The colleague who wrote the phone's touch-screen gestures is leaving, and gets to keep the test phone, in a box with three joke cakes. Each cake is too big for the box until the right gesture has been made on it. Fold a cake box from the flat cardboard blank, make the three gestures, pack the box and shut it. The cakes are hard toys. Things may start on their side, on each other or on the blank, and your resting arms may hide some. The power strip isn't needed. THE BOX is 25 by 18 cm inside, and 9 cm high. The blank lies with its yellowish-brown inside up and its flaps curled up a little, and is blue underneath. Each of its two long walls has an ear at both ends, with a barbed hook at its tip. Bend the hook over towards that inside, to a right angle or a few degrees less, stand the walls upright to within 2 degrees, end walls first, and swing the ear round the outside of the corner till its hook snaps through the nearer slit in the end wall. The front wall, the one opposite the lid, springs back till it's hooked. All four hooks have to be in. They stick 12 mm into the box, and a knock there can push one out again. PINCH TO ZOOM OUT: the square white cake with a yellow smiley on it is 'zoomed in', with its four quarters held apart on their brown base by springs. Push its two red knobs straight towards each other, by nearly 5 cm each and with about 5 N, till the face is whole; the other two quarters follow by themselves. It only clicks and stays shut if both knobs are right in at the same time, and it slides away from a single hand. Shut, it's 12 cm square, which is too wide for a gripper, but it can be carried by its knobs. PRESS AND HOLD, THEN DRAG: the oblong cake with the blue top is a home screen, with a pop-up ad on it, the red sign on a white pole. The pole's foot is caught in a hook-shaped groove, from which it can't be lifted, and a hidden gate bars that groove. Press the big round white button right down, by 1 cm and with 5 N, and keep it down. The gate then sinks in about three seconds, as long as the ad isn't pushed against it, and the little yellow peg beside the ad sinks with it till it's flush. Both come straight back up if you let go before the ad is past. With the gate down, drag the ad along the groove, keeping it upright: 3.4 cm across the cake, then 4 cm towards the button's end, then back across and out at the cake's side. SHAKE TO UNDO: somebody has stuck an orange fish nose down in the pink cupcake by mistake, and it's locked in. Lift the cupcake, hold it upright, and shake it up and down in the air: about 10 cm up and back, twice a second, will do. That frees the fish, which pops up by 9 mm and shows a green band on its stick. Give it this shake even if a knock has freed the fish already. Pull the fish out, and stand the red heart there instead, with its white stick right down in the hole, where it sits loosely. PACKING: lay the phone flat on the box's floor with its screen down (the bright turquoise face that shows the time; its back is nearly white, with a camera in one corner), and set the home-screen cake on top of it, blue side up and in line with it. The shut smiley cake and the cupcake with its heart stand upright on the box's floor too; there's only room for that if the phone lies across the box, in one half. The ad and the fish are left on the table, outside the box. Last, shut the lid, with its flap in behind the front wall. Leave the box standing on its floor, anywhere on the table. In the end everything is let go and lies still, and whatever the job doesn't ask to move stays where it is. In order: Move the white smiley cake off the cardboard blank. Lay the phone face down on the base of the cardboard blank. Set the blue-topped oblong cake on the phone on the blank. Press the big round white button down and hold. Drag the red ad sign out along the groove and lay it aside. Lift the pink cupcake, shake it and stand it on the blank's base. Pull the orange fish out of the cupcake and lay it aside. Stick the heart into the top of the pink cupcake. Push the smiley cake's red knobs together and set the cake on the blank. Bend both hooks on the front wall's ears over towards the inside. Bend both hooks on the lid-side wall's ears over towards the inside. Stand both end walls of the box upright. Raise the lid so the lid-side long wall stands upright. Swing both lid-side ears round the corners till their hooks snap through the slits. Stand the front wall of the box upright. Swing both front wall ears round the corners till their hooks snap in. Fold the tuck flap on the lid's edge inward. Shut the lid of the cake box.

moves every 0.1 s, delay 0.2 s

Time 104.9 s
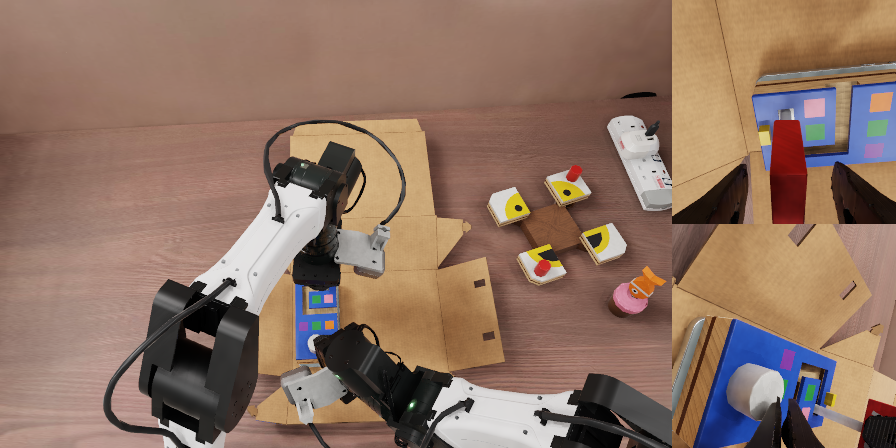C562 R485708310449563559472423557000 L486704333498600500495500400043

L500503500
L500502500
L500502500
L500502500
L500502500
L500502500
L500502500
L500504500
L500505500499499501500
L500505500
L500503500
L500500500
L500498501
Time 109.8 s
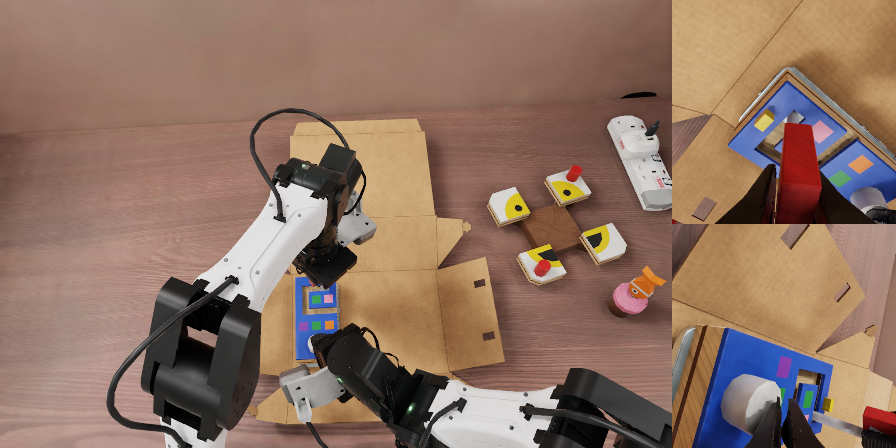C562 R484710311446559561475420555000 L486705333497600497572500431015

R505521496496499495500 L500498500501465500500
R505521497496499495500 L500498499501464500500
R505521497496500495500 L500498499501464500500
R505521497497500495500 L500498499501466500500
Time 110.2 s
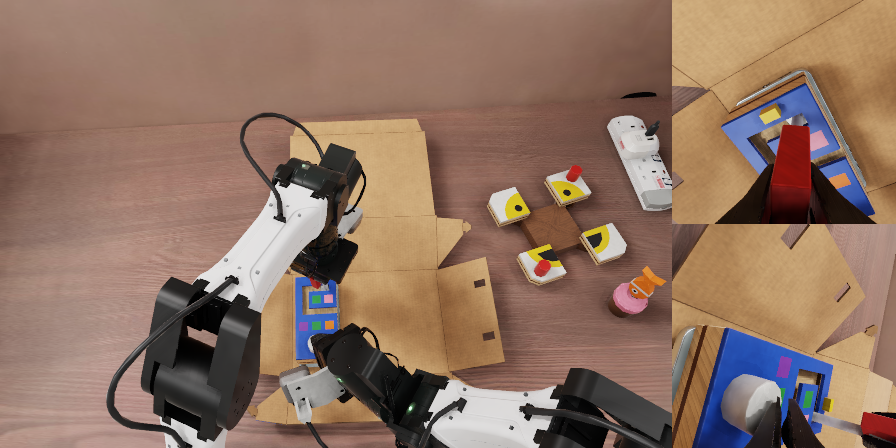C562 R484710311446559561475420555000 L486705333498600497591501460015

R505521497497500495500 L500498499501468500500
R505521496496499495500 L499498499501474500500
R505521496496499495500 L499498499501480500500
R505521497496499495500 L499498499500487500500
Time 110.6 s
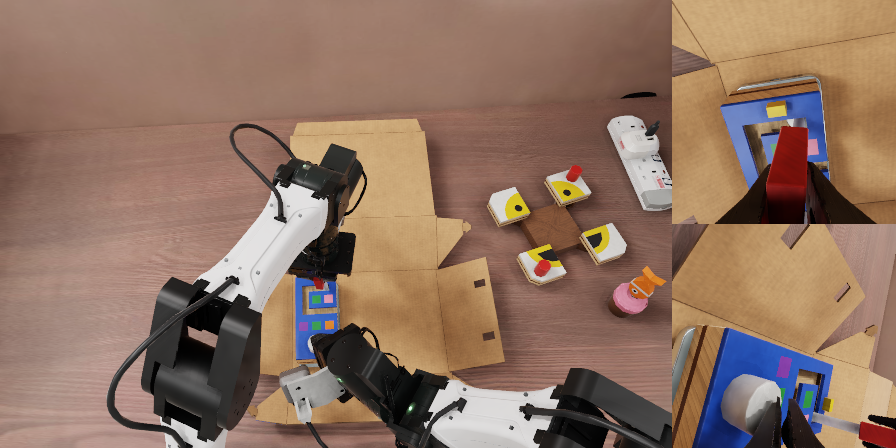C562 R484710311446559561475420555000 L486705334499600497600501491015

R505521497496500495500 L499498499500493500500
R505521497497500495500 L500498500501496500500
R505521497497500495500
R505521497496499495500 L499498499
